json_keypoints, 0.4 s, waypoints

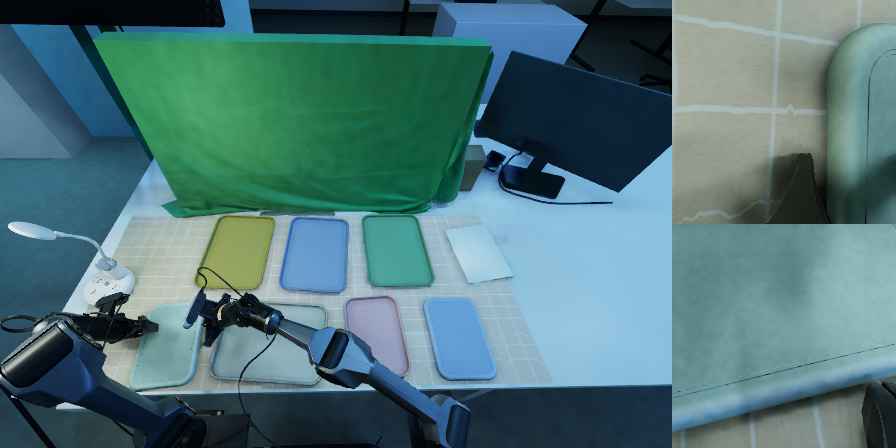R 257 327 31, 10 69 -72, 99 -14 0, 0. L 237 499 26, 29 -29 -91, 10 -94 33, 60. Camera -43 -36 870, 63 -2 -78, 0 -100 2
{"right": {"points": [244.8, 244.4, 117.3, 247.2, 328.2, 30.8, 267.0, 325.3, 30.9]}, "left": {"points": [202.8, 533.9, 136.0, 241.1, 461.4, 39.6, 233.0, 536.7, 13.2]}}

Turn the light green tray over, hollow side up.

{"right": {"points": [244.7, 243.1, 100.6, 245.7, 324.6, 12.0, 265.5, 321.7, 11.8]}, "left": {"points": [203.0, 530.1, 131.7, 239.2, 458.4, 34.0, 230.6, 533.0, 8.4]}}
